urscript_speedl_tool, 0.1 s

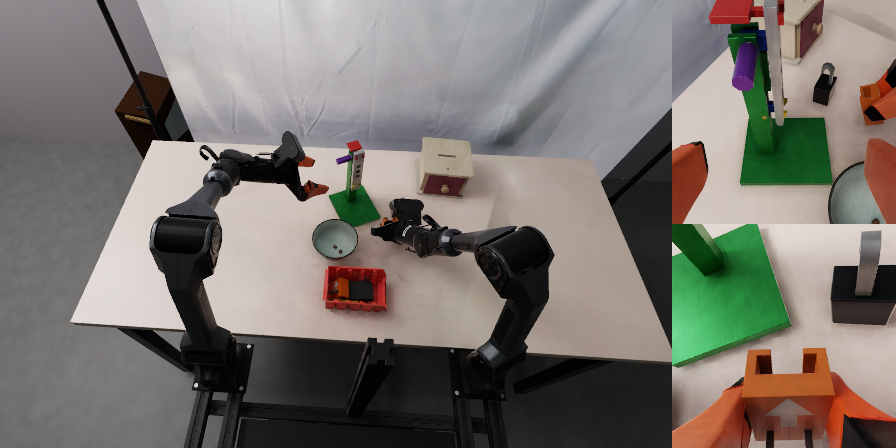R 172 881 562, -25 73 63, 97 22 13, 39. L -37 729 619, 80 50 33, 38 -1 -93, 90. Camera 943, 2 84 54, 100 -2 0

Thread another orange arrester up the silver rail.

speedl(in_tool([0.037, -0.027, 0.053, 0.04, 0.23, -0.20]), a=5) # right
rq_move(255) # right
speedl(in_tool([0.000, 0.000, 0.000, 0.00, 0.00, 0.00]), a=5) # left
rq_move(25) # left
